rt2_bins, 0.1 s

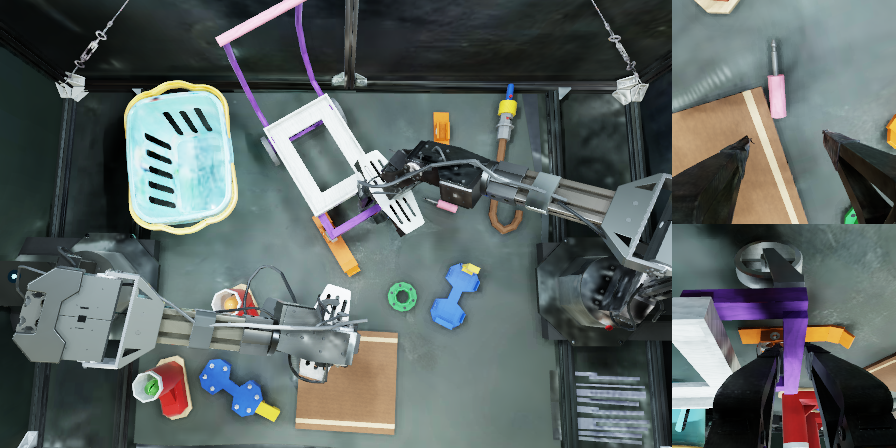R 139 -39 79, -19 28 -94, -85 -52 1, 14. L -67 47 66, 5 22 -97, 96 -29 -1, 52. Camera 3 7 866, 15 2 -99, 1 -100 -1

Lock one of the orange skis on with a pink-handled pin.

0 128 128 128 128 128 128 255 128 128 128 128 129 129 30
